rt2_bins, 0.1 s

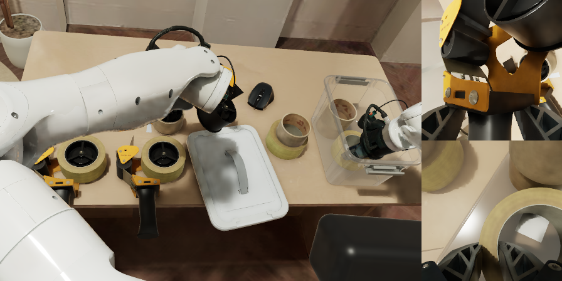R 540 -317 43, 24 27 -93, 60 -80 -9, 19. L 566 158 250, 71 1 -71, -66 37 -65, 45. Camera -33 203 853, 57 -14 -81, 0 -99 17

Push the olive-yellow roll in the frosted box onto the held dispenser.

0 126 127 136 128 129 128 255 128 128 128 128 128 128 255
